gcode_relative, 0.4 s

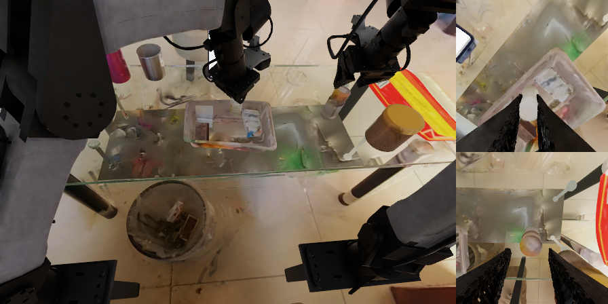R 382 -359 124, 28 0 -96, 0 -100 0, 58. L 386 -84 82, 18 -21 -96, -75 -66 0, 23. Camera -23 -9 458, 54 -8 -84, -8 -100 4

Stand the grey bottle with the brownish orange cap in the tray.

T1 G91 G1 X0.8 Y-0.6 Z-0.9 A-0.1 B-0.1 C0.0 S59.3
T2 G91 G1 X-0.6 Y-0.1 Z-1.8 A0.4 B0.4 C0.0 S12.6
